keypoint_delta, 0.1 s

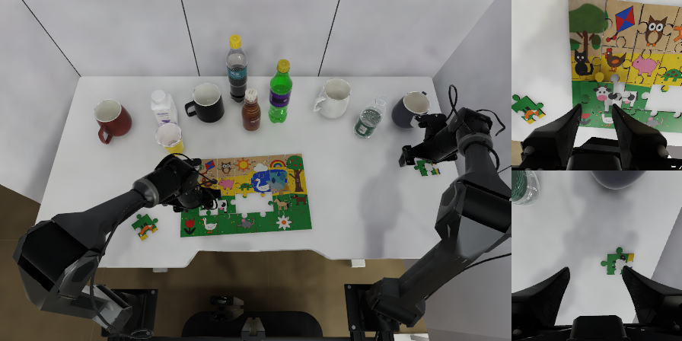R 463 800 376, -2 100 7, 99 1 12, 88. L -154 809 244, 1 100 -1, 99 0 13, 49. Camera 850, 0 92 40, 100 0 0

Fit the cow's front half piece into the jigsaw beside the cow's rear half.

R521509505509501489500499490 L515510497491500497503499503
